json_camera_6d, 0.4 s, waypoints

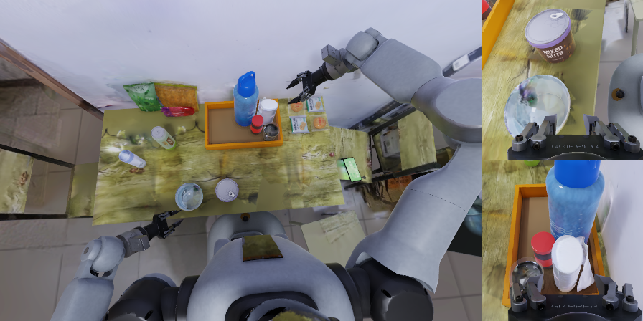R 197 -270 821, -58 21 79, -1 -97 25, 69. L -251 228 822, 49 -16 86, 25 97 4, 36. Camera 957, 1 -26 -97
{"right": {"position": [0.197, -0.270, 0.821], "rotation": [-0.815, -0.142, -0.563, -0.006, -0.968, 0.252], "gripper": 0.069}, "left": {"position": [-0.251, 0.228, 0.822], "rotation": [0.838, -0.194, -0.510, 0.247, 0.968, 0.036], "gripper": 0.036}}

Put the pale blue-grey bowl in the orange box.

{"right": {"position": [0.197, -0.270, 0.821], "rotation": [-0.815, -0.143, -0.562, -0.005, -0.967, 0.253], "gripper": 0.069}, "left": {"position": [-0.217, 0.217, 0.877], "rotation": [0.836, -0.195, -0.514, 0.247, 0.968, 0.034], "gripper": 0.036}}
